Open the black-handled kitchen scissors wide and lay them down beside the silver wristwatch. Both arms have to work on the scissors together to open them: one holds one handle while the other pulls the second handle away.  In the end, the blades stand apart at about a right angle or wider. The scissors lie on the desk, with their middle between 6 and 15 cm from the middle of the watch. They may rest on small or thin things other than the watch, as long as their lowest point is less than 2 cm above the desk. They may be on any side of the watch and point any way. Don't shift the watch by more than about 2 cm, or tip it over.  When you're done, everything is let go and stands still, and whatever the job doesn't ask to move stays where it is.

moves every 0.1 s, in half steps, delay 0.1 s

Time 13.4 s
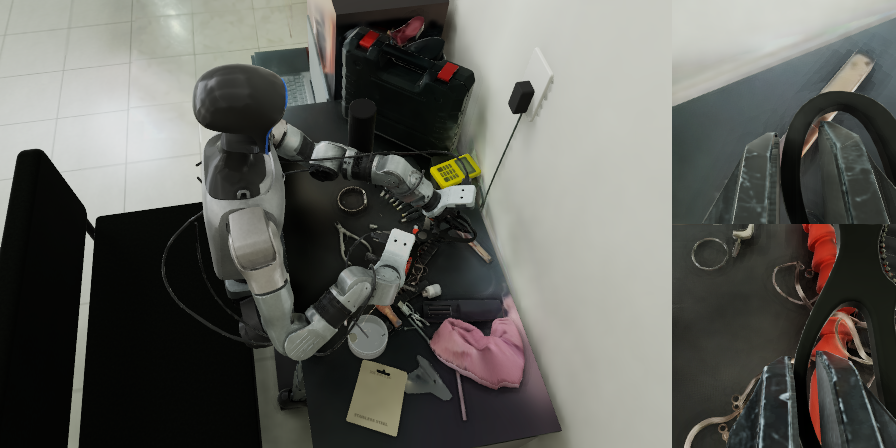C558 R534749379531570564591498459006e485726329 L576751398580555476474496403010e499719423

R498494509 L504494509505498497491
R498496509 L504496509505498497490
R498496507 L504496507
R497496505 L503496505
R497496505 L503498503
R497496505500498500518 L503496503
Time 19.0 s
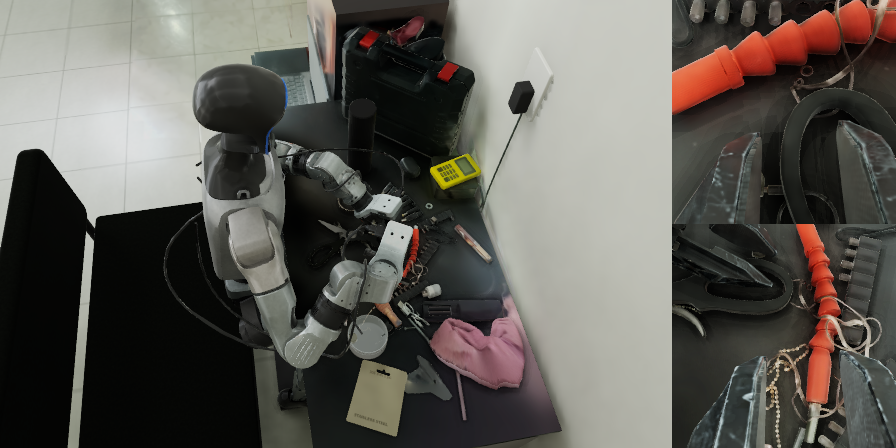C558 R531733374530569566592498460023e488719323 L537760397569555453444498417022e470738440

L475434515
L472444519
L477458516
L482470511
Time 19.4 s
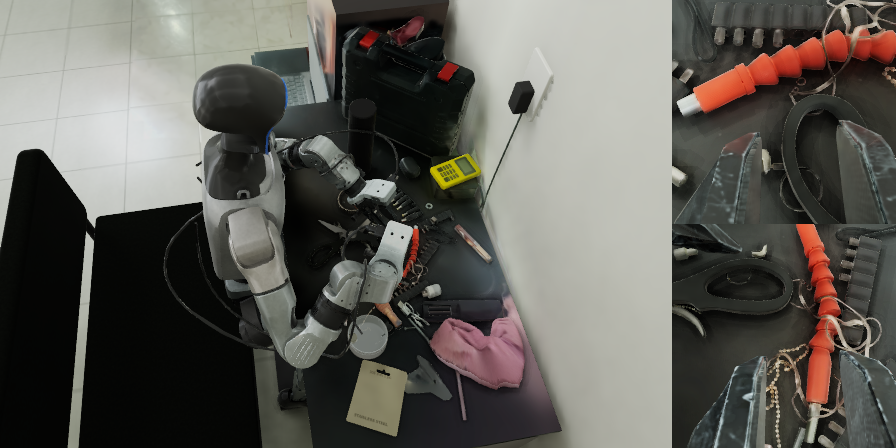C558 R531733374530569566592498460023e488719323 L533750400569554452444498417022e471737441

L489484505
L494492501
L498496499
L499496496
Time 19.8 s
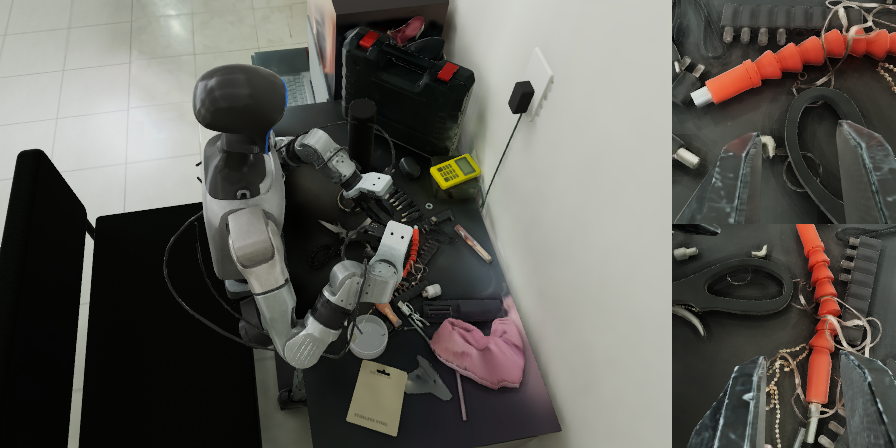C558 R531733374530569566592498460023e488719323 L532747401570554453444499417022e471737442

L499496496
L499498496
hold
hold
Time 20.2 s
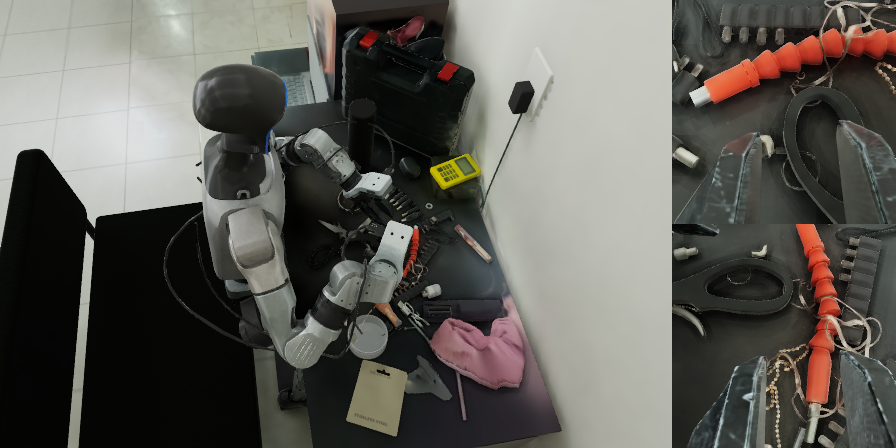C558 R531733374530569566592498460023e488719323 L531747401569554452444498417022e471737442

hold
hold
hold
hold
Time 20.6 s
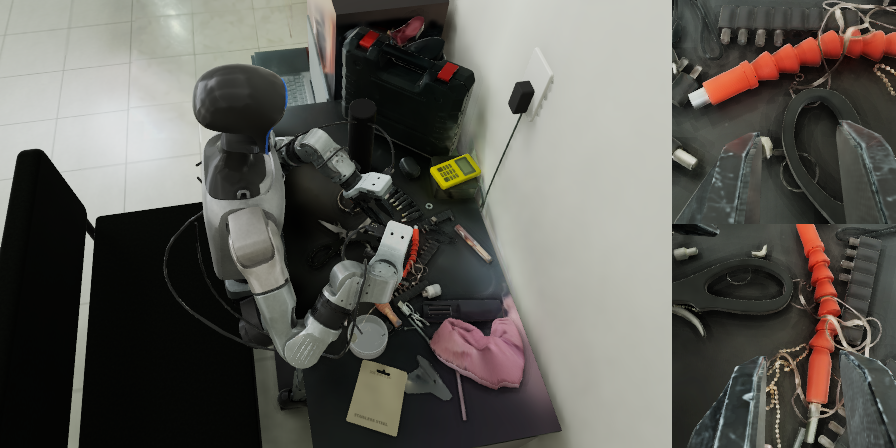C558 R531733374530569566592498460023e488719323 L531747401569554452444498417022e471737442

hold
hold
hold
hold
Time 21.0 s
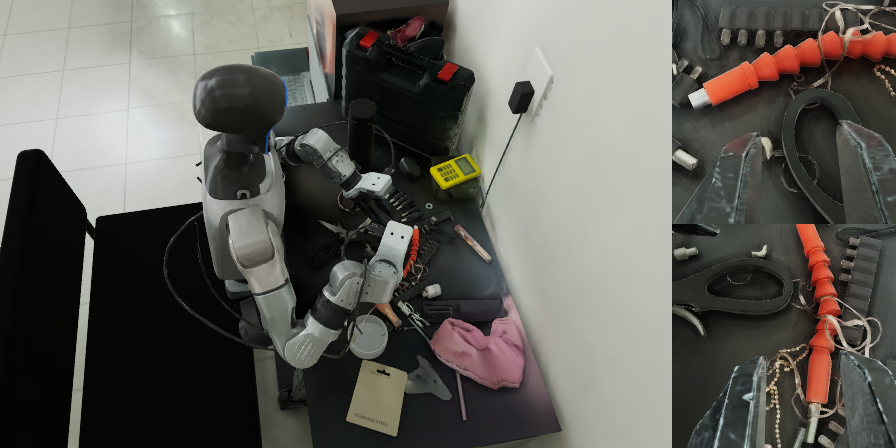C558 R531733374530569566592498460023e488719323 L531747401569554452444498417022e471737442

hold
hold
hold
hold
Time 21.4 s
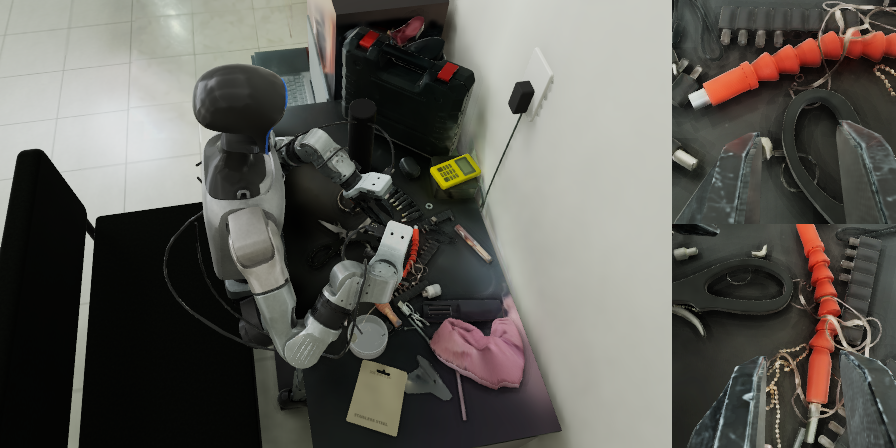C558 R531733374530569566592498460023e488719323 L531747401569554452444498417022e471737442

done
